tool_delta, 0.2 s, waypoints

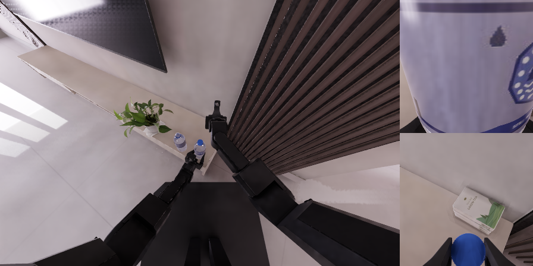R 79 506 382, 2 65 76, 100 0 -3, 28. L -1 659 244, 47 12 87, 88 1 -48, 59. Base. Camera 713, 0 87 50, 100 0 0

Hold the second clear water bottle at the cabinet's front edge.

R493500521500501500472 L500498492500503500460 B500500500
